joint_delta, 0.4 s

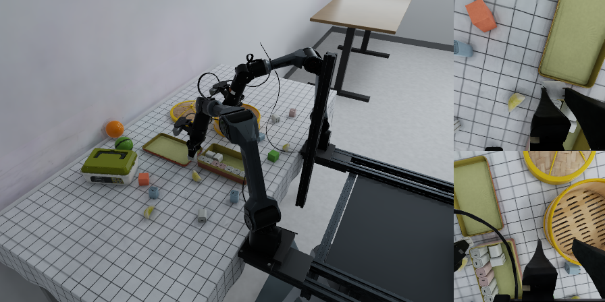R joints 28 98 -77 -12 56 48, 358 -150 127, 29 -7 -95, -22 -98 0, 53. L joints -36 117 -94 15 62 -57, 390 79 72, 26 10 -96, 24 -97 -4, 34. Camera -213 932 875, 37 -70 -61, -88 -47 1

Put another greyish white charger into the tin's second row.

R259345675562471352502 L346388637518454465488
